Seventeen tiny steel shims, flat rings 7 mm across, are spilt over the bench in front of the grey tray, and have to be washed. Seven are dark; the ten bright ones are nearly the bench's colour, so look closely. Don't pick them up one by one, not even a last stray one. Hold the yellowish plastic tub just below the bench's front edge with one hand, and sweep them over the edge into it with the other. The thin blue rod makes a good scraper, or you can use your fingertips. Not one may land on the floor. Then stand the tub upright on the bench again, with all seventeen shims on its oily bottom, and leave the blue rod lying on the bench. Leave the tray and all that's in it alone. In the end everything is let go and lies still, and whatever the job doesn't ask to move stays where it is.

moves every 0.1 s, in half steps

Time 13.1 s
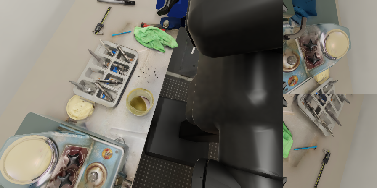C572 R514630404419556487482497598107e615615352 L468603197436559550560498580107e563617186

R489508499499500498460 L514510529502512499460
R477516501501500496460 L530520557504526499460
R462526500501498496460 L546530584505538496460
R455530499500498494460e490496544 L552536596505544496466e558484514
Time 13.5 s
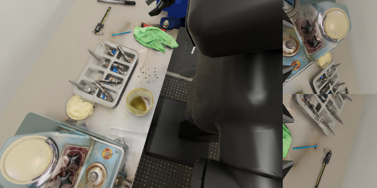C572 R508634405420559487482497598060e613616356 L474607210449557564576496565061e568617189

R446538497499498492460e483496555 L557540603505546496479e561474504
R442542497501496491471 L560544600504544492489
R437544496501496491487 L559542604504546492500
R434542498499496492500 L561540608504548494500
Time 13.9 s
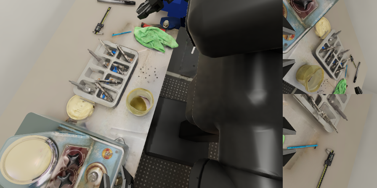C572 R497643404424564487481498598026e607616366 L485615231474557578593493536045e576612189

R434542498499496492500 L561540608505550496500e514462461
R434542499501496491500 L562538606507550496500e495462449
R434542499501496491500 L565542602504550492500
R434542499501498491500 L561540604504548494500
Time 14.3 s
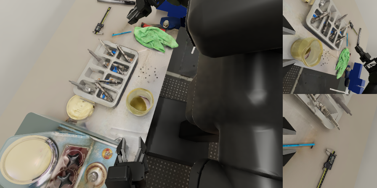C572 R484652405429569486479499598026e596618374 L497622253503554584599490502045e573608181

R436540499501498491500 L562538606504550494500
R440538497499498492500 L559536604504550494500
R451536500500498494500 L559536604505550496500
R462536500 L557534603506550498500
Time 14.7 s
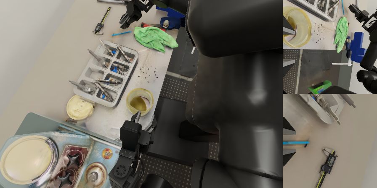C572 R473660405433572485478500598026e586620378 L509630274534550580594487468045e556610176

R475536500501498497500 L546538584504540499500
R484538497 L534542567503530501500
R490534497 L521544542503516501500
R493528498 L510542522
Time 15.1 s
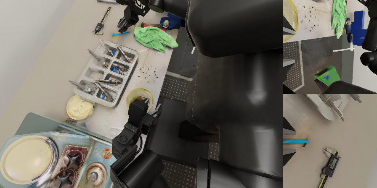C572 R470667404433573485477500597026e582621378 L516639286547549573587488452045e543615179

R497516499 L503526508
R500506500 L503508503
R500502500
hold
L500502500
R500506500 L499504503
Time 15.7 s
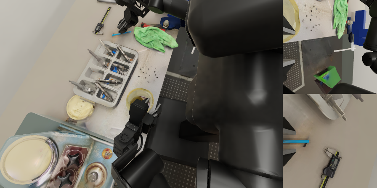C572 R470668404433573485477500597026e582621378 L516641287548549573587488452045e544616180

R500506500 L499506503
R499506498 L500504500
R499504498 L500504500
R499504498 L500506500
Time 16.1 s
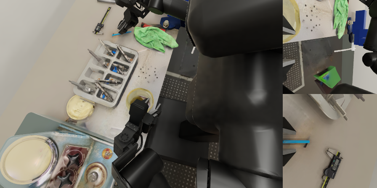C572 R470669404433573485478500597026e582621377 L516642287548549573587488452045e544616180

R500504500 L500506500
R500506500 L501506502
R500506500 L501506502
R500506500 L498506501
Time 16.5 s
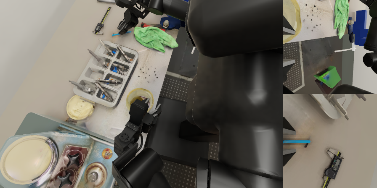C572 R470670404433573485477500597026e582621377 L516643287548549573587488452045e544616180

R500506500 L498504501
R500504500 L498504501
R499504498 L501504502
R499506498 L501506502
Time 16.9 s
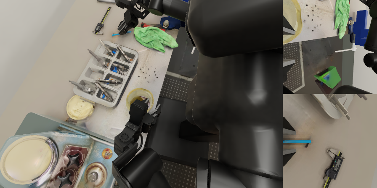C572 R470671404433573485478500597026e582621377 L516644287548549573587488452045e544616180

R500506500 L501506502
R500506500 L498506501
R500504500 L498504501
R500504500 L498504501
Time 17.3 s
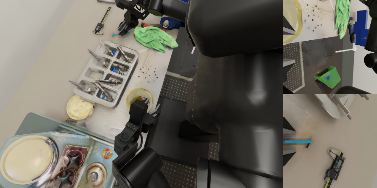C572 R470672404433573485477500597026e582622377 L516645287548549573587488452045e544616181

R500506500 L501504502
R500506500 L501506502
R499506498 L498506501
R498504501 L498506501
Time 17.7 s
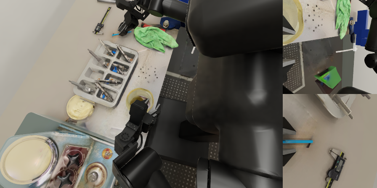C572 R470673404433573485478500597026e582622377 L516646287548549573587488452045e544617181

R499504498 L498504501
R500504500 L501504502
R500506500 L501504502
R500508500 L500504500
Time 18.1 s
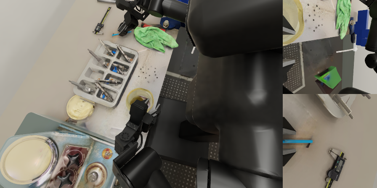C572 R470673404433573485477500597026e582622376 L516646288548549573587488452045e544617181

R500500500 L500500500
R500500500
hold
hold
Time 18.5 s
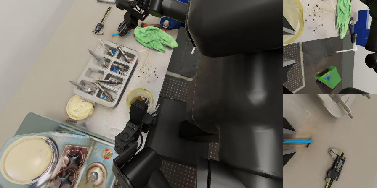C572 R470673404433573485478500597026e581622376 L516646288548549573587488452045e544617181

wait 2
R500500500 L498516501
R500498500 L497532503
L499524503
L498508501
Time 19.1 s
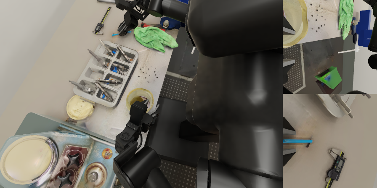C572 R470673404433573485478500597026e581622377 L516650288548549573587488452045e544617182

R500498500501500502474 L498500501500500500460
R500498500501500502474 L500498500500500500460
R500498500500500500485 L500498500500500500467
R500498500500500500494 L500498500500500500487
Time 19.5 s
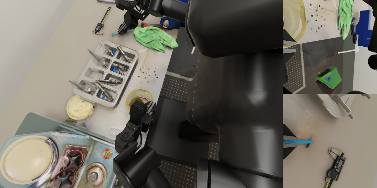C572 R470673404433573485477500597006e581622376 L516650288547549573587488452007e544617182

R500500500500500500494 L500500500500500500493
R500500500500500500494 L500500500500500500493
L500500500500500500493
hold
R500484500 L505482496
R500470500 L511464494
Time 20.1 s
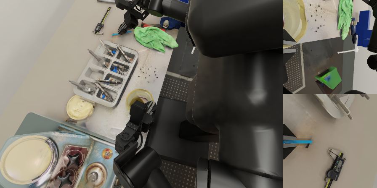C572 R470671404434573485478500597006e582622377 L516648288547549573587488452007e546616180

R499450503 L549472477
R500440500 L587488459
R508436487501492502494 L617502447
R516440473501484502494 L626504442
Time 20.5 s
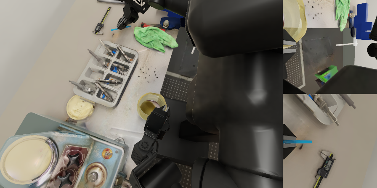C572 R471660402434573482474500596006e584619380 L532645280546549574587490452007e556605171

R534466452500474500494 L630508440498502494493
R546488436500466500494 L630512440496502495493
R552502429501464497494 L590560460496502493493
R552504429501464497494 L550604479497502492493
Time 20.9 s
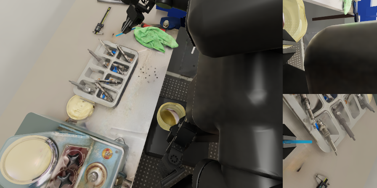C572 R479656389440573467451499587006e592615382 L552653271547549573587488451007e566590165

R553504427500464500494 L514628493
R555504426499464498494 L502628499
R553504427499464498494 L496628506
R551502427500462500494 L496630508
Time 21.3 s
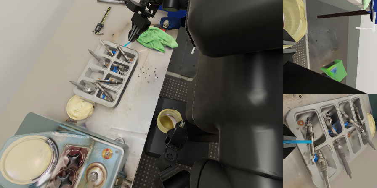C572 R489656374450572452430499571006e599610383 L554680271548549573586487451007e567603173

R553506427499462498494 L502596550
R553504427501464497494 L510564590
R550506430501466497494 L518520625
R547508433499466498494 L520502631
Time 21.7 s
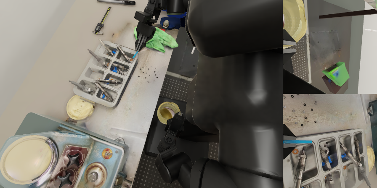C572 R499657359465573441414499551006e603606385 L557692288548550572587487452007e568616188

R534520452499476498494 L519490635
R523528469500484500494 L518490633
R513536483500492500494 L508490616
R507540491 L500490599
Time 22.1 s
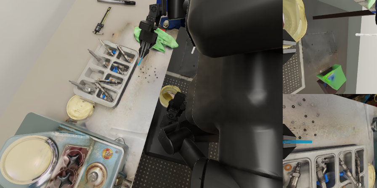C572 R503662354471573438409499542006e604605386 L560691312547550573587487452007e570624205

R503540497 L489496584
R501538497 L484494582
R500536500 L480494570e457524540
R499534498 L482494563e451522530
